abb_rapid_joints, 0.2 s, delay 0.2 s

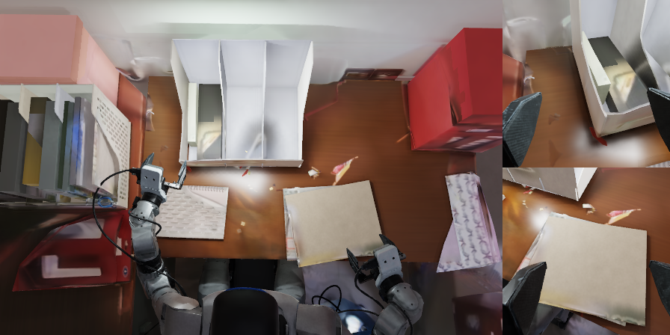R joints 28 -39 -70 -47 33 68 69, 161 -278 183, 74 33 -59, 38 -92 -4, 82. L joints -21 30 22 -25 -18 63 -26, 368 216 152, 91 -24 -33, -24 -97 4, 82. Camera 159 -3 1176, 19 0 -98, 1 -100 0
T_ROB_R: MoveAbsJ [27.9,-38.6,-69.6,-46.9,33.2,68.2,68.6], vmax, fine, tool0;
T_ROB_R: g_MoveTo 82.2;
T_ROB_L: MoveAbsJ [-20.8,29.9,22.4,-25.1,-18.5,62.9,-25.6], vmax, fine, tool0;
T_ROB_L: g_MoveTo 82.2;

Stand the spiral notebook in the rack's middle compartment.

T_ROB_L: MoveAbsJ [-15.4,44.8,14.0,-20.0,-46.9,49.7,-6.6], vmax, fine, tool0;
